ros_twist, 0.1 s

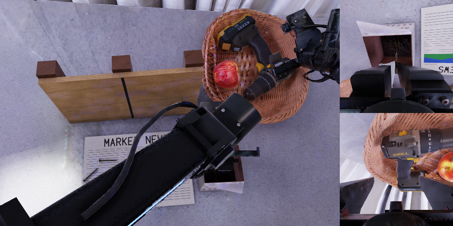R 570 -313 128, 63 9 -77, -36 91 -19, 83. L 304 -104 122, 14 -23 -96, 7 97 -22, 5. Camera 143 0 709, 42 -1 -91, -1 -100 1

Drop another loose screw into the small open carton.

right_twist: {linear: {x: 0.000, y: 0.000, z: 0.000}, angular: {x: 0.00, y: 0.00, z: 0.00}}
right_gripper: {position: 0.084}
left_twist: {linear: {x: 0.002, y: -0.020, z: -0.053}, angular: {x: 0.01, y: -0.05, z: -0.04}}
left_gripper: {position: 0.000}
